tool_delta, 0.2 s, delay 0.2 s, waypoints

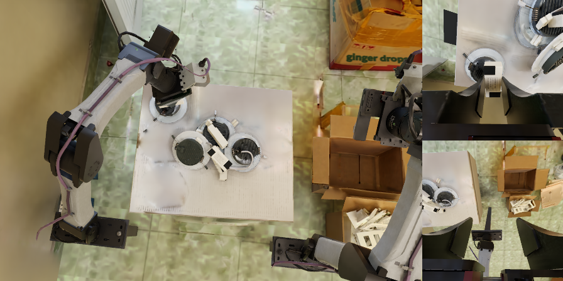R 357 717 211, 7 87 48, 99 -1 -13, 87. L -109 942 371, 39 92 0, 16 -7 -98, 30. Camera 1037, 0 97 25, 100 0 0

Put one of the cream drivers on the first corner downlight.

R500500500 L480468506511494492470
